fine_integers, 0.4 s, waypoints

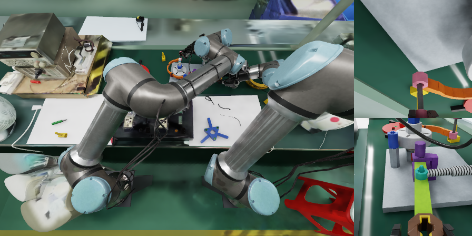R 635 -273 54, 18 82 -55, 98 -21 1, 45. L 784 -26 124, 41 65 -64, -85 53 0, 15. Camera 76 1 753, 38 0 -93, 1 -100 0
63450,-27320,5384,-18133,-14727,-9889,4506,78415,-2602,12359,-11217,20319,5265,1482

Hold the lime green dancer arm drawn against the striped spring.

63446,-27305,5394,-18118,-14737,-9882,4536,75227,-7771,11480,-11235,20328,5258,31
